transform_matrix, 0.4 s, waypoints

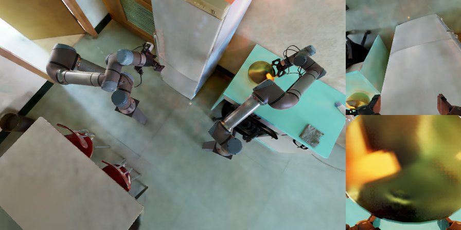R 758 -596 59, -26 33 -91, 79 62 0, 87. L 303 239 397, 53 -36 -77, 54 84 -3, 88. Camera -171 -55 1366, 18 8 -98, 39 -92 0
right matrix: -0.560 0.786 -0.263 0.758 0.713 0.618 0.330 -0.596 0.422 -0.003 -0.907 0.059; gripper: 0.087
left matrix: -0.656 0.535 0.532 0.303 0.395 0.844 -0.362 0.239 -0.642 -0.027 -0.766 0.397; gripper: 0.088

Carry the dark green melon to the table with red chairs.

right matrix: -0.546 0.770 -0.330 0.739 0.660 0.638 0.396 -0.570 0.516 -0.002 -0.857 0.052; gripper: 0.088
left matrix: -0.610 0.595 0.522 0.295 0.436 0.803 -0.406 0.205 -0.661 -0.020 -0.750 0.391
